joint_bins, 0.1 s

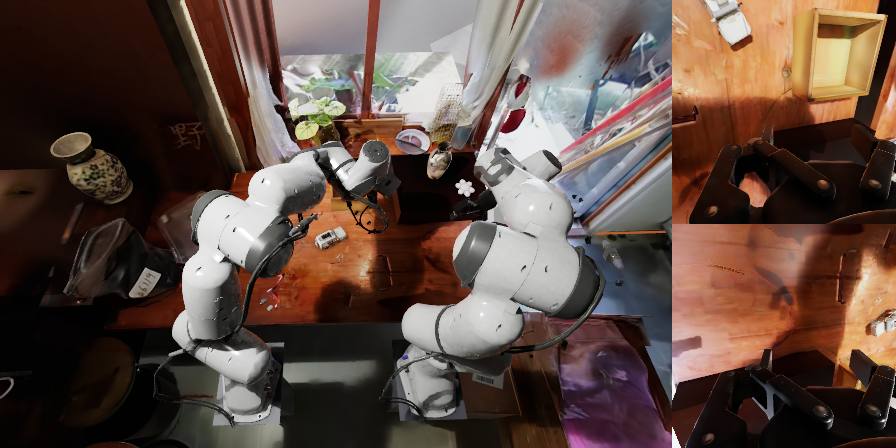R joints -24 -7 -5 -138 24 119 -45, 411 -423 214, 4 40 -92, -1 92 40, 89. L joints -29 18 -10 -112 21 145 34, 547 -127 209, 33 -6 -94, 94 2 33, 88. Camera -198 0 1203, 52 0 -85, -2 -100 -1

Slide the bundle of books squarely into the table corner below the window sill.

done
